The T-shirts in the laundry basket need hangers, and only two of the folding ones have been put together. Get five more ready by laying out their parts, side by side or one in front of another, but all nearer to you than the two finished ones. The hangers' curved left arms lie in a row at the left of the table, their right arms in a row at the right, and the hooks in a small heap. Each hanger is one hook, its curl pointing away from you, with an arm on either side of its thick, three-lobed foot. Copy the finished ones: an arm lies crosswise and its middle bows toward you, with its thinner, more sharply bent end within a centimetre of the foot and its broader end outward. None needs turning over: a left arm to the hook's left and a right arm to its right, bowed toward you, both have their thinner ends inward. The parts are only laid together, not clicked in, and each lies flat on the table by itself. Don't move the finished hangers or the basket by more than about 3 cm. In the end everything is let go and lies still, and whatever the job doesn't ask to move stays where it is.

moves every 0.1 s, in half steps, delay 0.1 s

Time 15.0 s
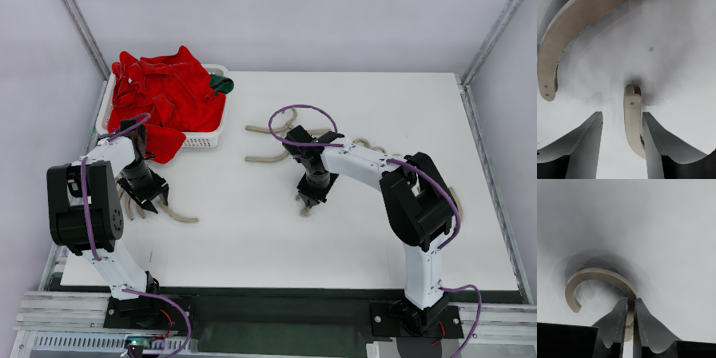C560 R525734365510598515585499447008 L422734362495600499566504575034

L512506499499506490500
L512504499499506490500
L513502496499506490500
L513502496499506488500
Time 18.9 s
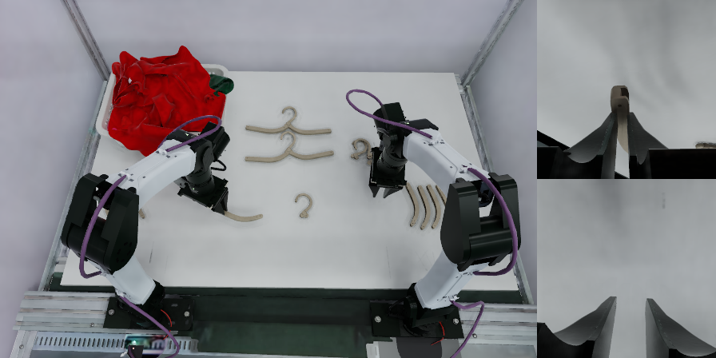C560 R569721367504599515599498486024 L467723354500600498545502589011

R570498526513458502500 L595502506504466499490
R545496525513466502500 L569500509504472499490
R541498526513468502500 L565500510506474498490
R534498525513470502500 L562496513508474498490
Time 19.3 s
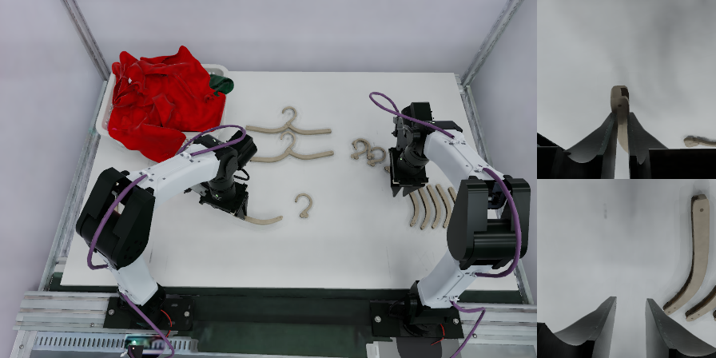C560 R581722368502599516600498499024 L478724351499600496536504593011

R538500524513472502500 L567496514507476496490
R531500522511478503500 L556496513507482496490
R523502521511480503500 L538494518507486496490
R517502522511482503500 L524490520507488496490
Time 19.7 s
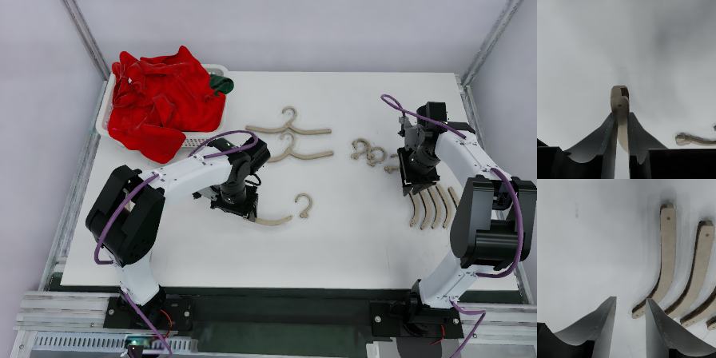C560 R587722369499598518600499509024 L484726350498600496529505595011

R517504522511484503500 L520488519507492496490
R516504520509486502500 L520488519507494496490
R514506519509486502500 L520488519507494496490
R512506519507486502500 L517490516506496498490
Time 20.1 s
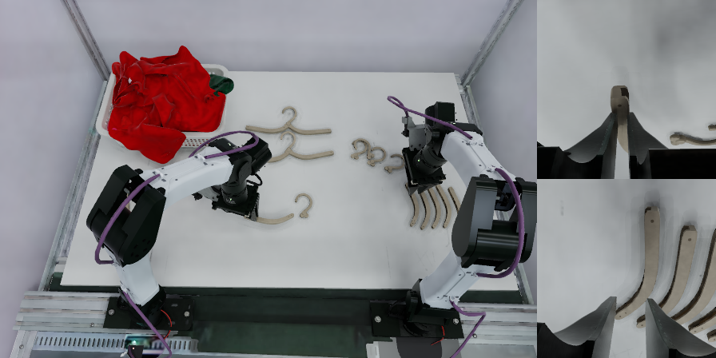C560 R590722370498598519599499514024 L485726351499600496527504596011

R514508519507488502500 L511496509
R512508519507490502500 L504500501
R506508521507492502500
R500506521507492502500
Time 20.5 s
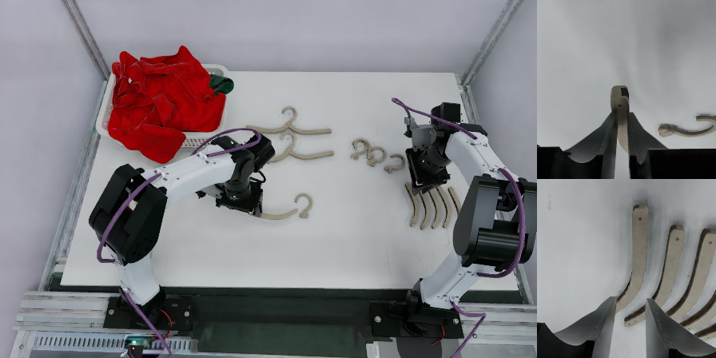C560 R593722370497598520598499518024 L487724353500600498525502597011

R497506520507494502500 L496500499
R495506520507496504500
R495506520507496504500
R495506520507498502500
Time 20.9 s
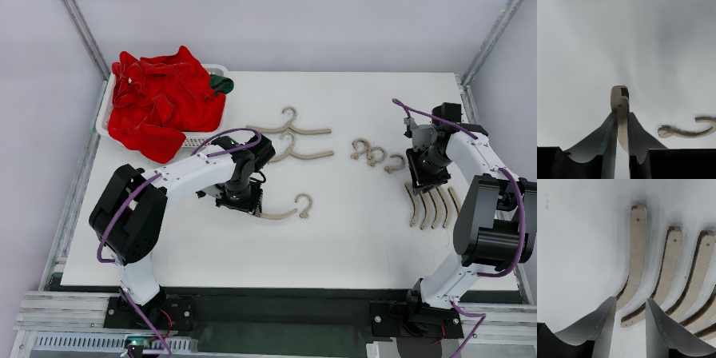C560 R593722370497598520598499520024 L487724353500600499525501597011

R498504515505498503500
R499504511
R498500507
hold
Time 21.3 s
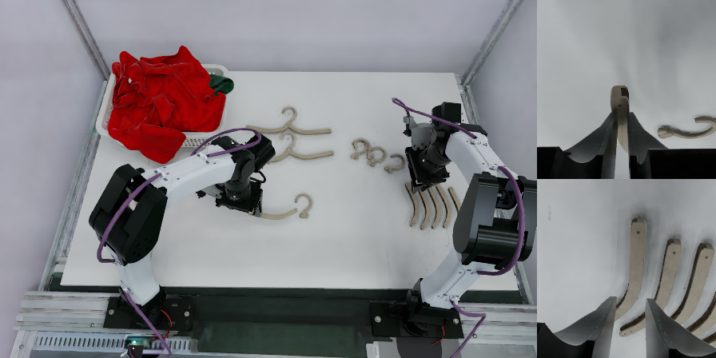C560 R593723372495597522598500521024 L487724353500600499525501597011

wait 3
R502516501 L508518498
R504532501 L514532498
R506542500502502499500 L515542496
R505542494 L509546495
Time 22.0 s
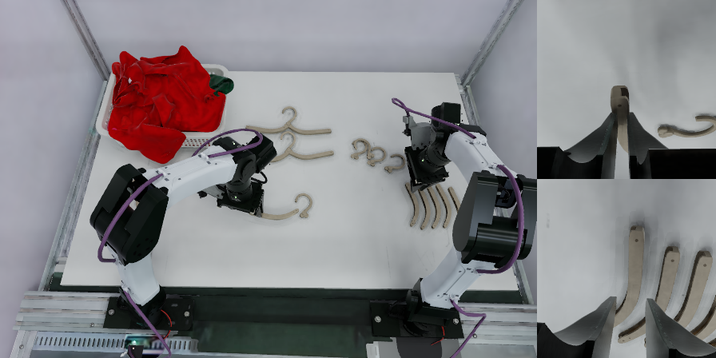C560 R593725373495597523598500521024 L488725353500600500526500597011

R503534497 L500544494
R501520502 L494530495
R501512502 L494522495
R499508498 L494518495
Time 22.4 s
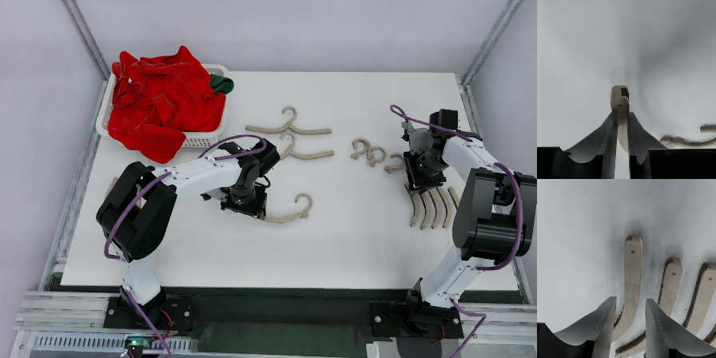C560 R593729373495597523598500520024 L490729353500600500527500596011

R501506496 L494516493
R500514494 L491516492
R500520492 L491516492
R500520492 L491516492
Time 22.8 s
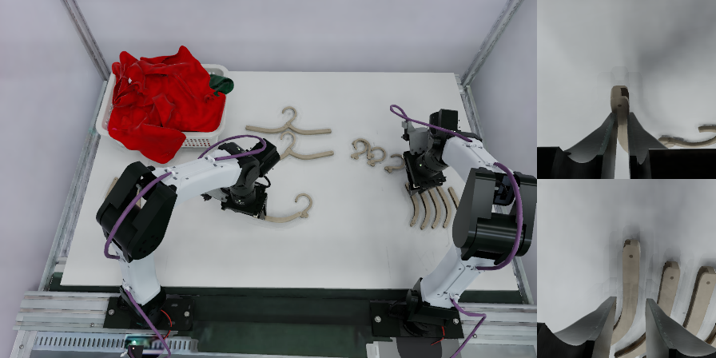C560 R593730373496597524598500520024 L490730353500600500526500596011

R500518494 L495516497
R499516498 L498516499
R499514498 L501514502
R499512498 L501514502
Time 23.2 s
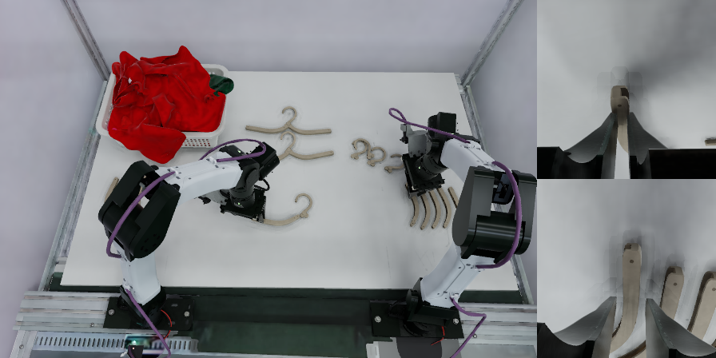C560 R593732373495597524598500520024 L489732352499600498525502597011

R501508496 L501512504
R501504496 L501508502
R501504496 L501504502
R500504494
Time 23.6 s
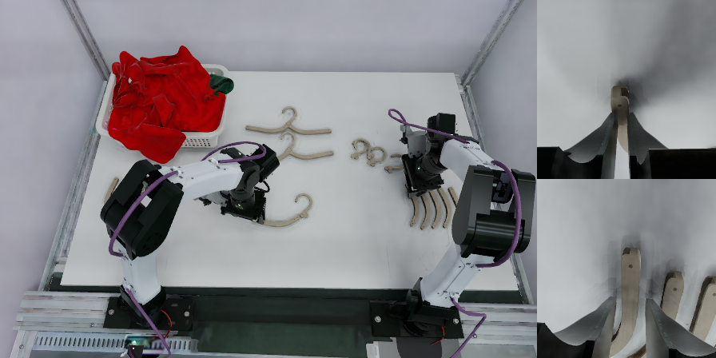C560 R593733373495597524598500520024 L489734352499600498525502597011

R500502494
R499502496
hold
hold
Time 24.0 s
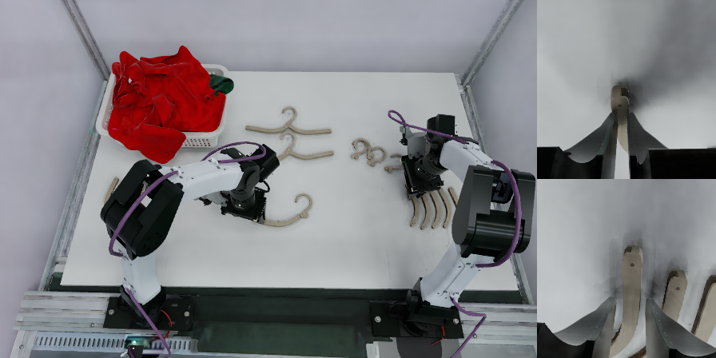C560 R593734372495597523598500520024 L489734352499600499525501597011

hold
R500498500499500498476 L500500500499500498524
R500498500499500498476 L500500500499500498524
R500498500499500498485 L500500500499500498522
R500498500499500498490
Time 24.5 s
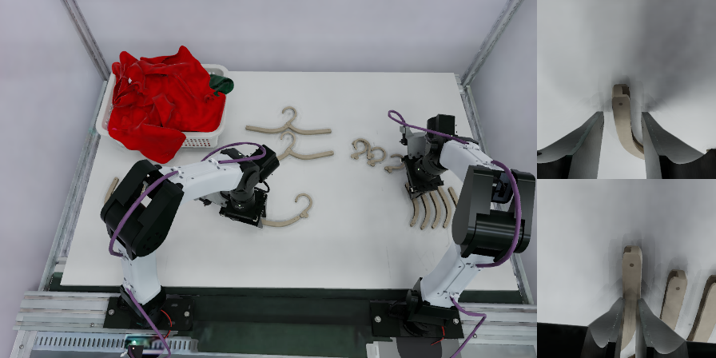C560 R593734372495597523598500520011 L489735352499600499525501597032

R500498500499500498490
R500498500499500498490
hold
R500464500 L501462498
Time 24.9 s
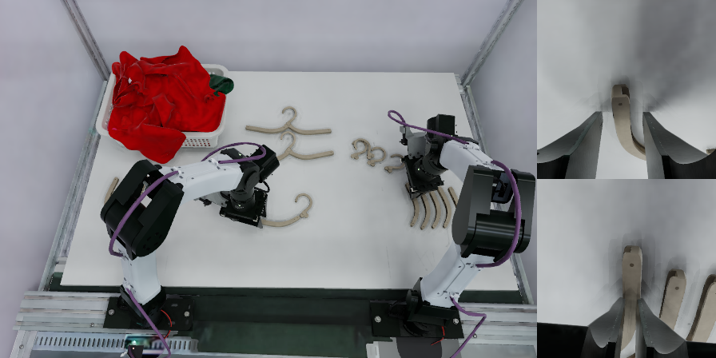C560 R593734372496597523598500520011 L489735352499600499525501597034

R499430498 L501428498
R493410496500506500490 L490408503502506501500
R487400498502512501490 L482394511505512503500
R470422484502528501490 L454414515509524508491
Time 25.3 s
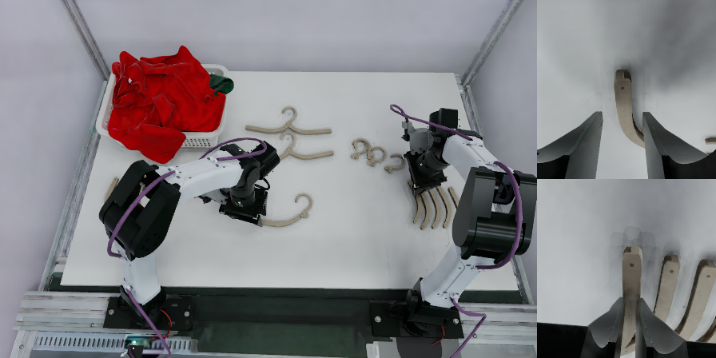C560 R594727373496597522598499519011 L489729352499600498526502597034

R454450472499542502490 L426444517509536516491
R444474464497552503490 L402470520510544522492
R443484462499558502490 L396478524512550526500
R447488461498562501490 L396480522514554525500
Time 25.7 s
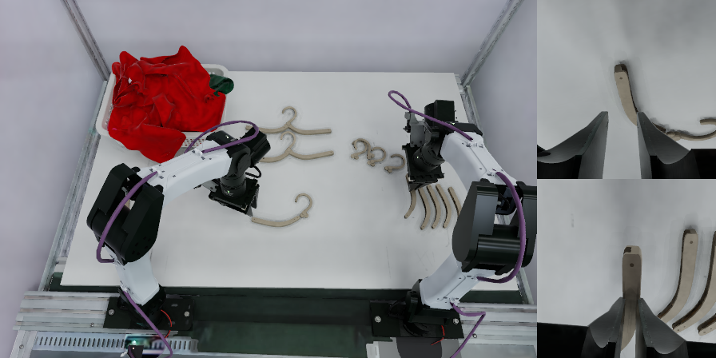C560 R587720371499597524600500504011 L481723356495600502538500593025

R450486464500564500490 L395482520516556527500
R451484468500566500490 L394482522518558526500
R453486466500568500490 L398482527520558526500
R453488466500568500490 L400480535523558522500
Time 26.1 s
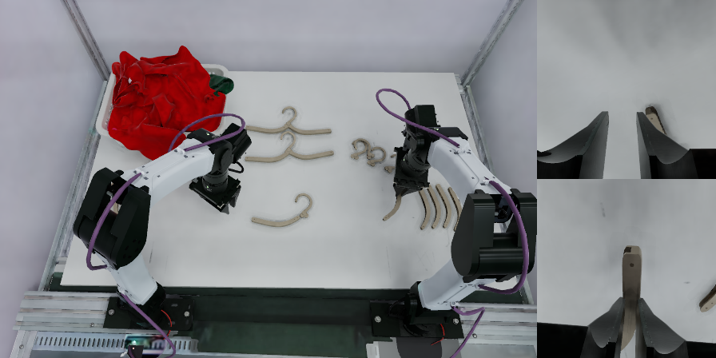C560 R579719367505597522598500478011 L467722357486599507558502582025

R454490463500568500490 L403482540527558521500
R454488463500568500490 L404482542529556521500
R456488463500568500490 L405480546531556520500
R456488463499568498490 L408480549530558518500
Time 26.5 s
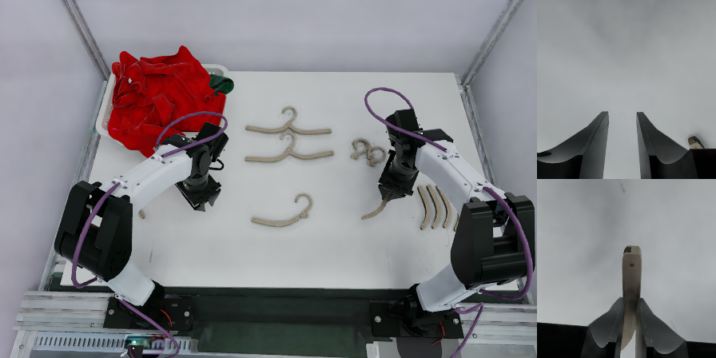C560 R570718363510597520588500452011 L453722359482597518575502566025

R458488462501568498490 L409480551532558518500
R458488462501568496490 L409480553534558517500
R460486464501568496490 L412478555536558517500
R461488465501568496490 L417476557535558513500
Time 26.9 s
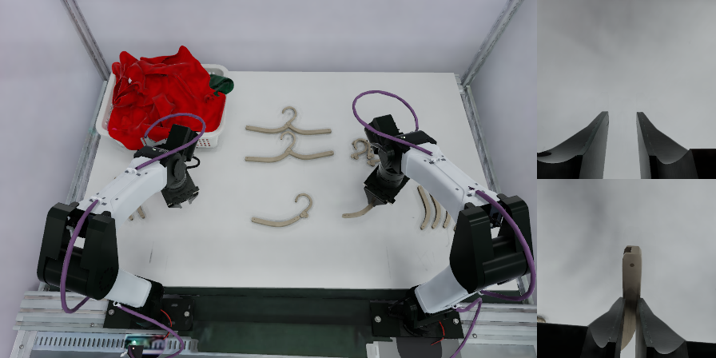C560 R562718358515598516571500430011 L439723362482593531588501547025

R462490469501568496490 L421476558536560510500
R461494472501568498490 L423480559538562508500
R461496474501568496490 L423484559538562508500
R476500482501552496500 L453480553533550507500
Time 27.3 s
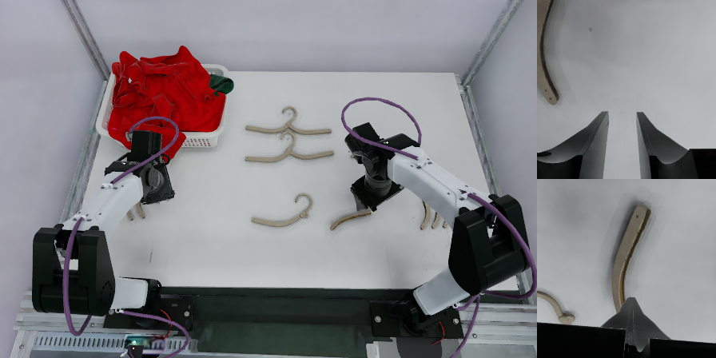C560 R554717354518598512549501413000 L425723365487589543596500528025

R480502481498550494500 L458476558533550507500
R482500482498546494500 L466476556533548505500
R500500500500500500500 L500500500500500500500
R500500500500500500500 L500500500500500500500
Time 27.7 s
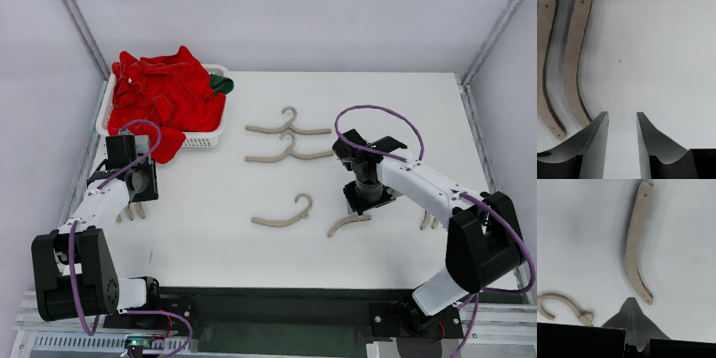C560 R549718352520598508531502405000 L417724368495585552599500511025

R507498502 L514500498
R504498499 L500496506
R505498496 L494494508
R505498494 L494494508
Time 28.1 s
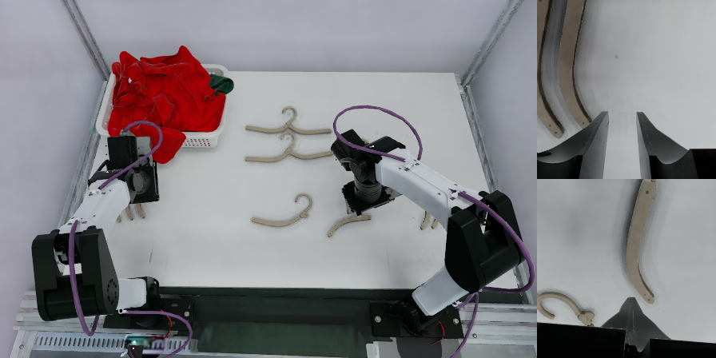C560 R549718352520598508532502405000 L419725367495586550599500510025

R505498494 L494494508
R515490502504504501540 L512492507504504501500
R523482508509506504540 L533490505507510502500
R536470517521510507533 L561488501509518502500
R544460523530510510500 L582484497509522502500
R547456526535510513500 L591480499513522501500
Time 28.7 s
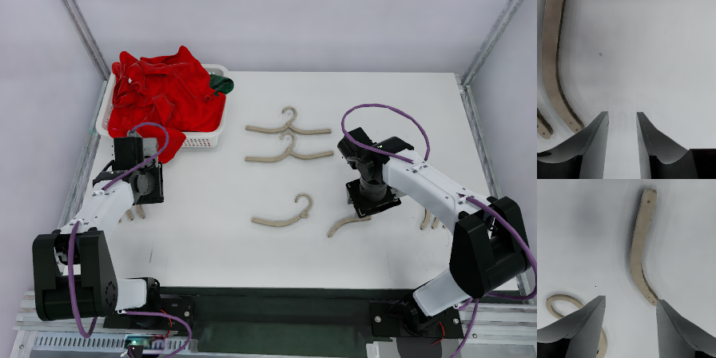C560 R552716353518598512528507404040 L424725366498587550600500504025

R548456530539510512500 L589476499515520500500
R545458533539508512500 L586482496513518501500
R543460533538508510500 L585482498515518500500
R542458536541508511500 L584482503515518500500
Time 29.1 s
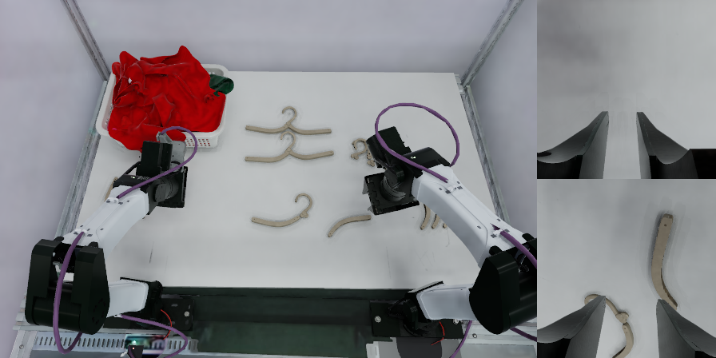C560 R560709356513595529520526405040 L439724364506585552599500488025

R540458538541508511500 L587480504516518497500
R538456539541508513500 L587478506518516497500
R537454541541506513500 L590478509517516495500
R535454542541506513500 L591478511517516495500
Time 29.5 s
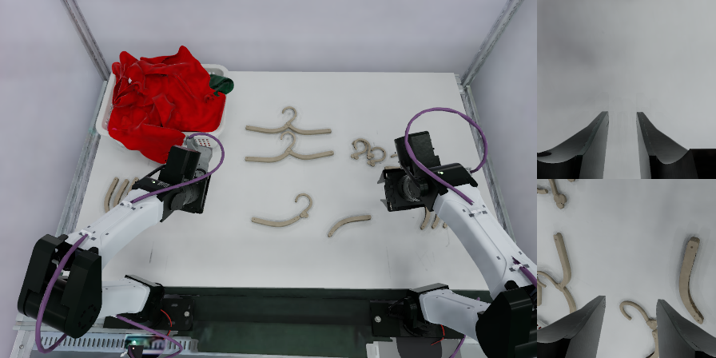C560 R567704360510589545511544411040 L453723361513584552597501474025

R535452542543506513500 L593480513517516495500
R533452543546504514500 L597478518519518493500
R536448544546504514500 L602472523520518490500
R534444546548504513500 L606464528522518490500
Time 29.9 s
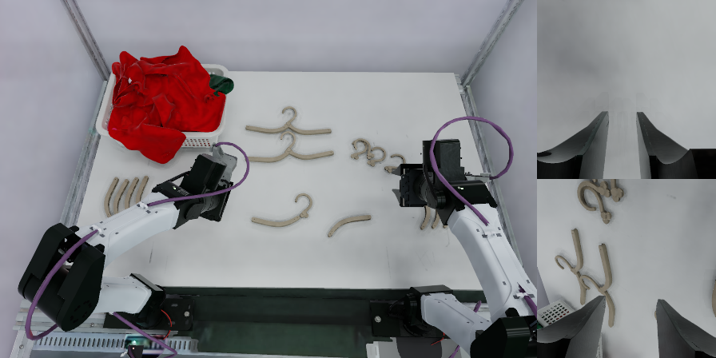C560 R574699363509580559501559420040 L465725358520584551592502462025

R533440549548504513500 L610460529521518488500
R532440547549504513500 L612460526521518488500
R534438546549504513500 L611462524521520486500
R534434546551504510500 L612464522519520486500
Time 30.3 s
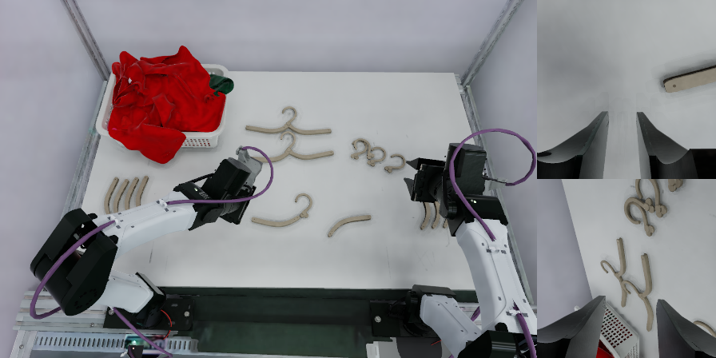C560 R581694367508569572491573432040 L479725357527582550586502450025

R535430548551504510500 L614464521518520484500
R535428548553506512500 L616464521518522484500
R536424546554506514500 L618464518518522484500
R533426543551506512500 L620464518518524484500
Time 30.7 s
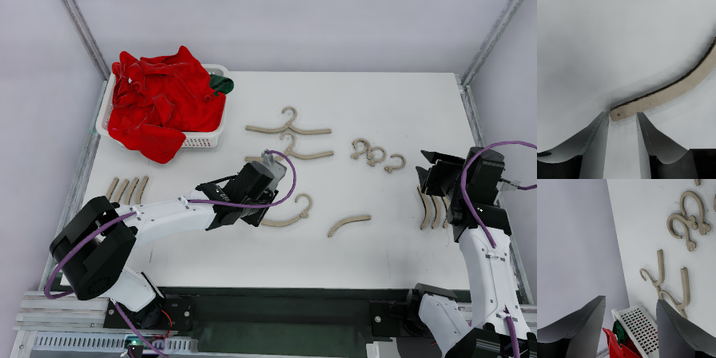C560 R588689372510556583484583446040 L492725356535580549580501440025

R530424539549504511500 L623464515518526484500
R517436530539502505500 L622464513518528484500
R507450523528500504500 L624464510518528482500
R501466516519498501500 L623466508516530483500
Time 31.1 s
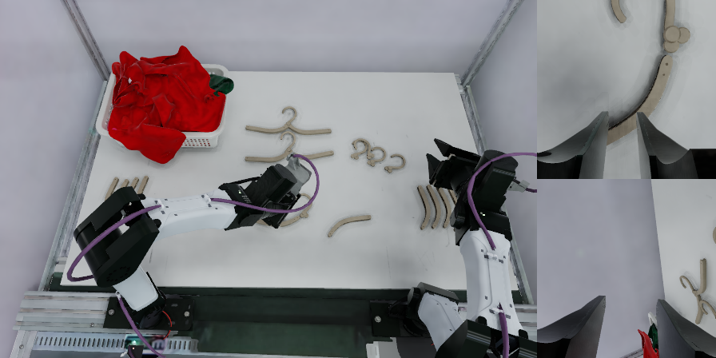C560 R592683376511542590477589461040 L506725356542578547573502432025

R499474513515498500500 L625466508516530483500
R499478511513496501500 L626466505513530482500
R498482509511498501500 L628466503513532482500
R498484509510498499500 L599464503512524482500
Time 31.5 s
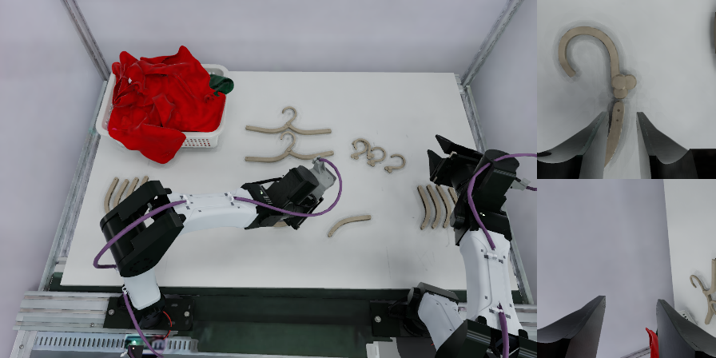C560 R592681377510539592477591464040 L520725355549576543564502423025

R502488506506500500500 L592466503512524484500
R501492504 L586466502512522484500
R501496502 L590466503512522484500
L577468501510518485500
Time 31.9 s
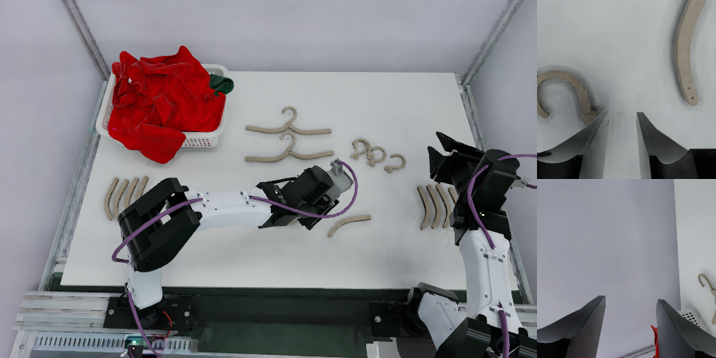C560 R592679378510535593477592468040 L529725355555574539556502418025

L568468499510516485500
L563466503510514485500
L566466504510514485500
L566466504510514485500
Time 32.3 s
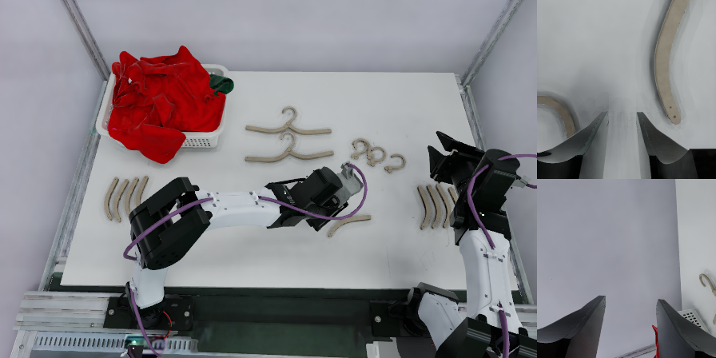C560 R592679378510535593477592468040 L534726354557573537552502415025

L561466501508514485500
L559466502508512485500
L559466502508512485500
L557466502508512485500
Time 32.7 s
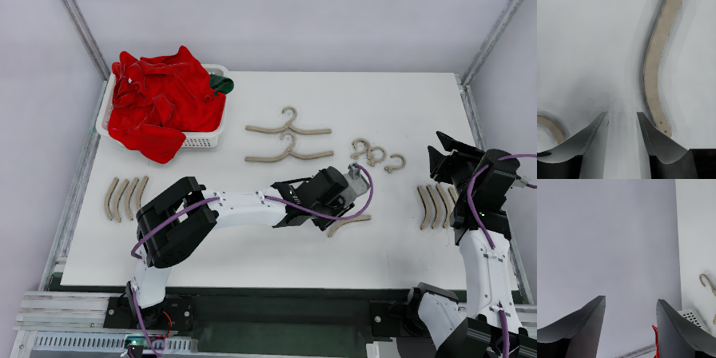C560 R592679378510535593477592468040 L538726354559573535549502413025

L550468500508510485500
L544468502508510485500
L540466503508508485500
L538466503509508487500
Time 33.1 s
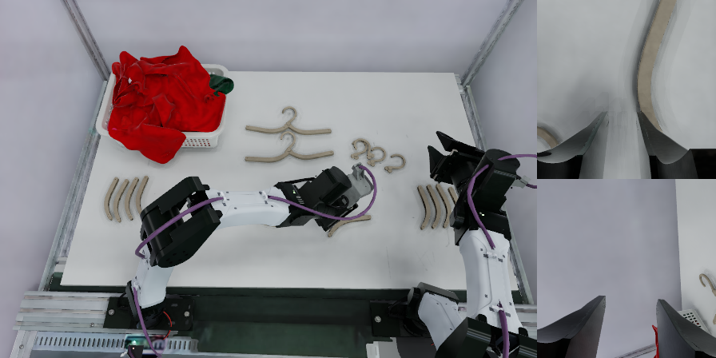C560 R592679378510535593477592468040 L540726354560572534547502412025

L538468503507506488500
L537468504507506488500
L534470503507506488500
L523478502505504490500
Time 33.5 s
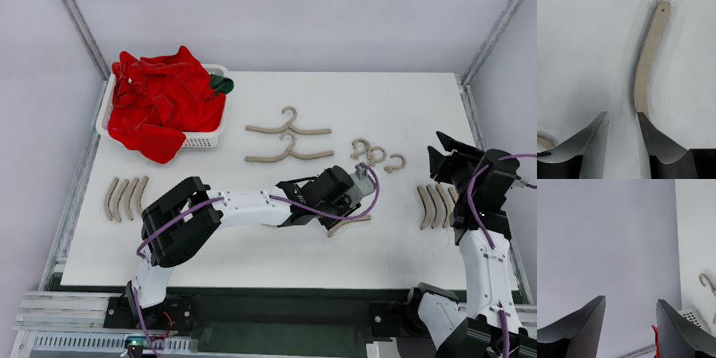C560 R592679378510535593477592468040 L542725354562571534546502411025

L511490501
L502496501
hold
hold
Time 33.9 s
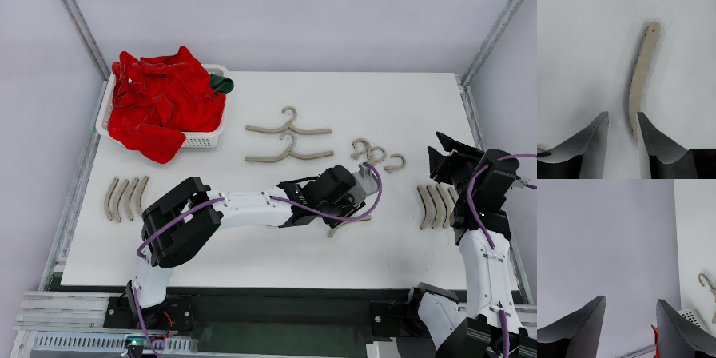C560 R592680377510536593476591467040 L545722354566567534544502410025

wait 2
L498516501498498501509
L501530502500496500509
L501540502500496500507
L498544501
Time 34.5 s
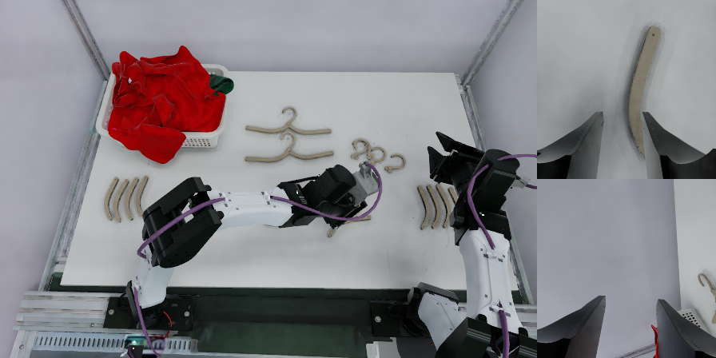C560 R592680377510536593476591467040 L546722354567566535545502410033

L491546498
L489544497497496505500
L486538496497496505500
L486534496497496505500
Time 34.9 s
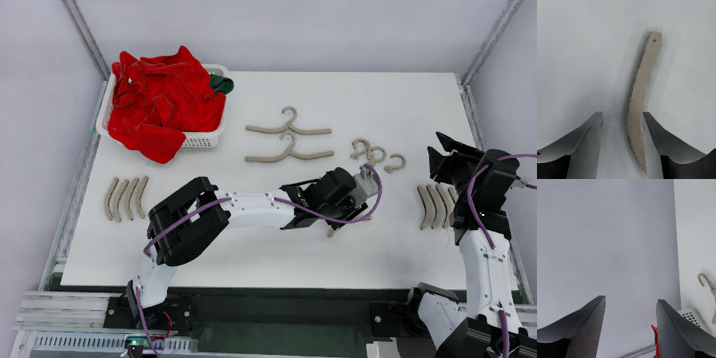C560 R592680377510536593476591467040 L547725355567565535545502411033

L484530494497496505500
L484528494497496505500
L484528494497496505500
L482528495496496507500
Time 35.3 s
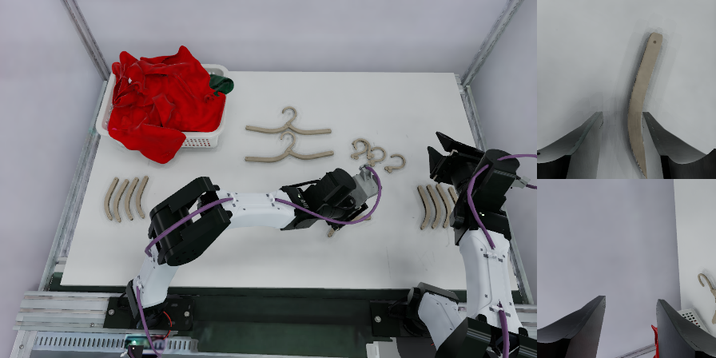C560 R592680377510536593476591467040 L547726355568565535545502411033

L484524494496496507500
L491522496
L493522498
L495520497
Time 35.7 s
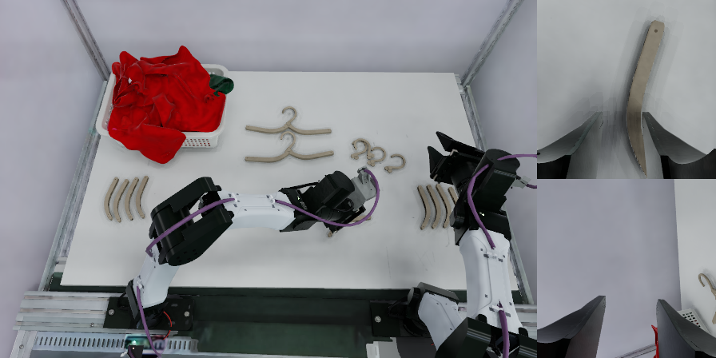C560 R592679378510536593476592467040 L546729354566566535545502411033

L496518499
L498514501
L502506501
L503502503
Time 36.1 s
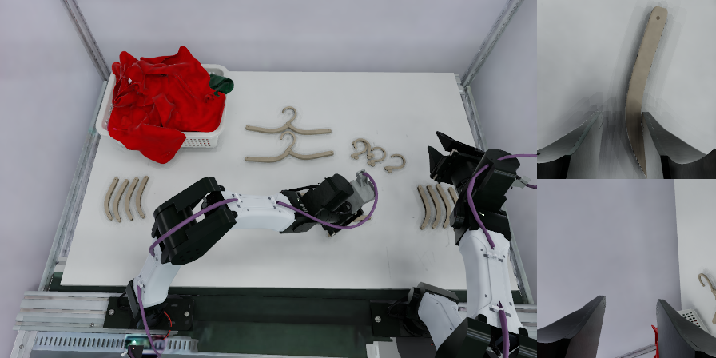C560 R592679378510536593476592467040 L545732354565568534545502411033

L503498503
L503496503
L503496503
L502496501
L502496501
hold
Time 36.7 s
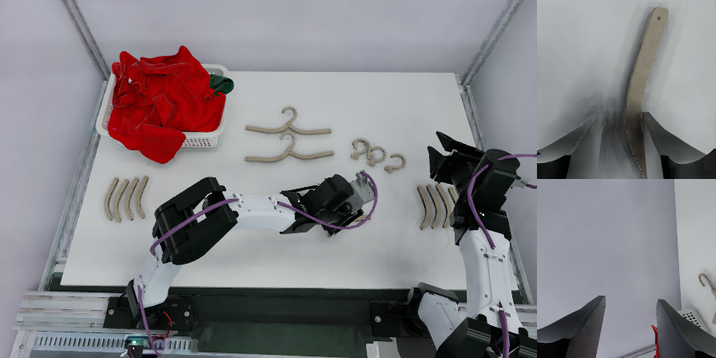C560 R592679378510536593476592467040 L545732354565568534545502411033

hold
hold
L501498502501500498467
L502498499501500498467
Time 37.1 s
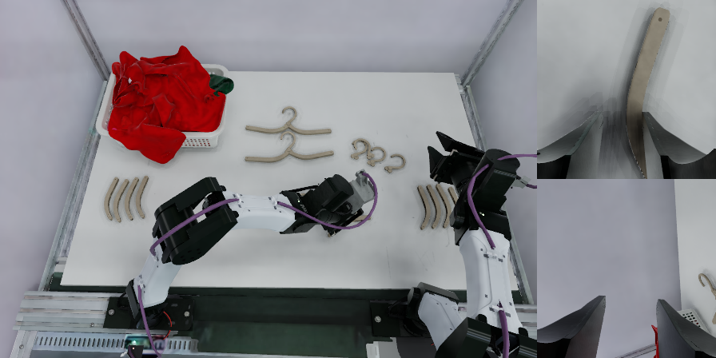C560 R592679378510536593476592467040 L545732354565568535546502411028

L500500500501502498479
L498500499500500500490
L498500499500502500490
L498500501500502500490
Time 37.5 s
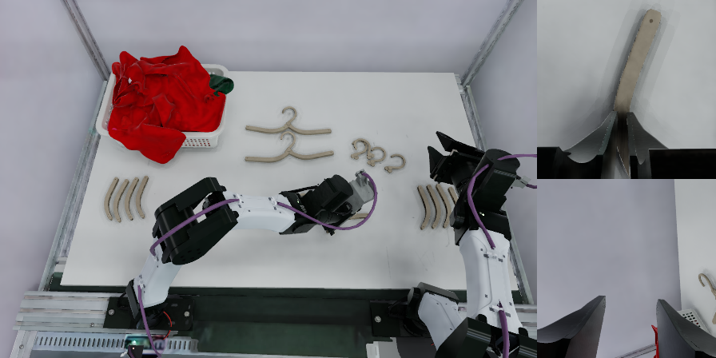C560 R592679378510536593476592467040 L545732354566567535546502411011

L498470499498502501490
L498440499
L498430501
L491420507482494495490
L492410515469488486490
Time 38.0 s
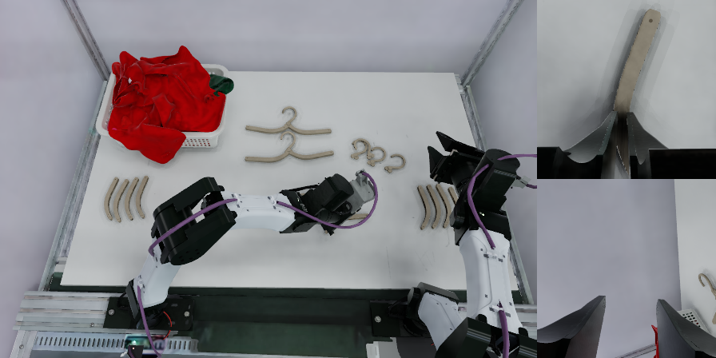C560 R592679378510536593476592467040 L544731354564569534546501411011

L490408517457484479490
L485410521452480476490
L482412518447480476490
L486412508445482476490
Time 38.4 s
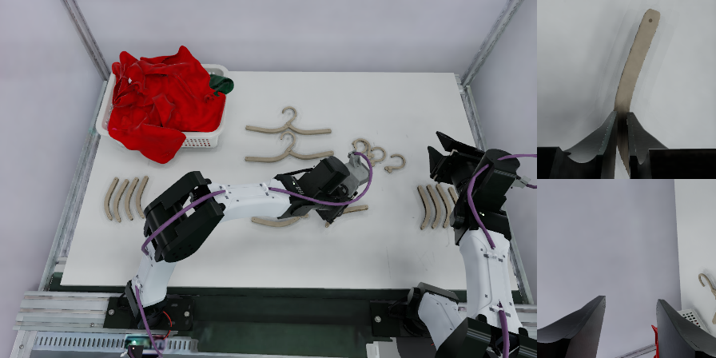C560 R592679378510536593476592467040 L542725357566570528553483417011

L488410503445482474490
L491406505445482474490
R484500496502494499500 L488406503444482472490
R469500494502488499500 L487404504444482472490
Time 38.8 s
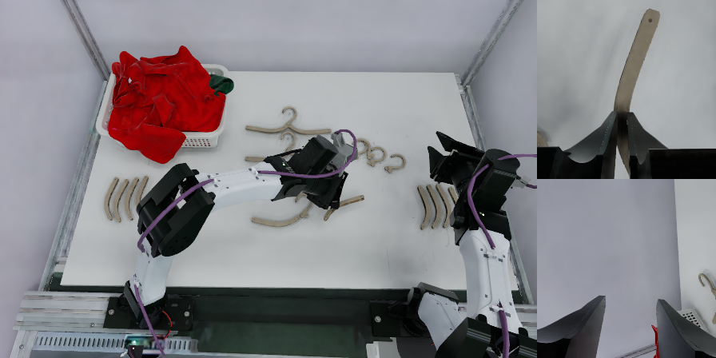C560 R592679378510536593476592467040 L540720359568570519559462429011

R447500490500482500500 L487402504444484472490
R430502487500476500500 L487400504444484472490
R416506484498472501500 L488396503446484472490
R416512483498472501500 L487398504446484472490
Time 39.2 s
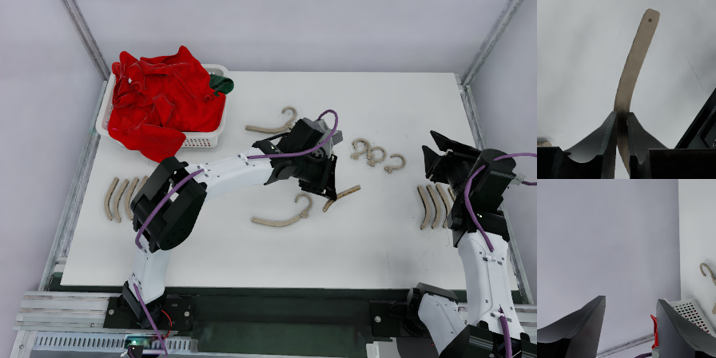C560 R587677377504534594479592468040 L537713362574567509562438451011

R419518480496472499500 L484400503444484472490
R419522480494472500500 L484398503444484472490
R421526479492472500500 L485394504446482470490
R419530478492472500500 L485394504446482470490
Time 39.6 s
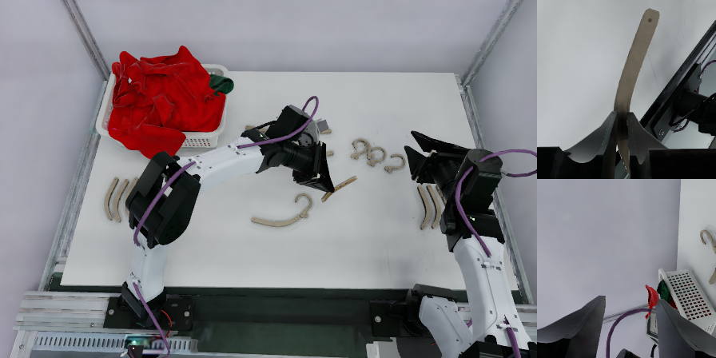C560 R575676376492532594483593467040 L535708364579561501560423476011

R419530478492472500500 L485392504447484469490
R421526477494472500500 L483392507447484469490
R422528477494474500500 L483396507449484469490
R425528478493474498500 L481398507449484469490
